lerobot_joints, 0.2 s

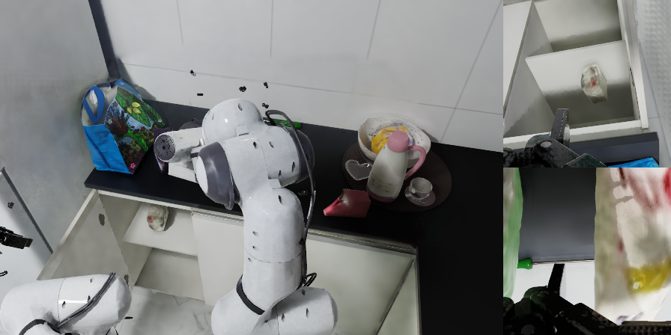R joints 9 16 15 -120 -90 147 112, 651 9 109, 74 -21 -63, 27 96 0, 88. L joints 11 -77 57 -163 33 112 47, 206 451 166, 44 -17 -88, 34 94 -1, 88. Camera -384 -193 1058, 70 5 -71, 6 -100 0
{"right_j1.pos": 9.3, "right_j2.pos": 15.8, "right_j3.pos": 15.5, "right_j4.pos": -119.6, "right_j5.pos": -89.9, "right_j6.pos": 146.7, "right_j7.pos": 112.3, "right_grip.pos": 100, "left_j1.pos": 10.7, "left_j2.pos": -77.3, "left_j3.pos": 57.1, "left_j4.pos": -163.3, "left_j5.pos": 33.4, "left_j6.pos": 112.3, "left_j7.pos": 47.4, "left_grip.pos": 100}

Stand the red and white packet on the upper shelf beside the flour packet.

{"right_j1.pos": 9.2, "right_j2.pos": 16.9, "right_j3.pos": 15.2, "right_j4.pos": -118.7, "right_j5.pos": -91.0, "right_j6.pos": 146.8, "right_j7.pos": 113.0, "right_grip.pos": 100, "left_j1.pos": 10.7, "left_j2.pos": -77.3, "left_j3.pos": 57.1, "left_j4.pos": -163.3, "left_j5.pos": 33.4, "left_j6.pos": 112.3, "left_j7.pos": 47.4, "left_grip.pos": 100}
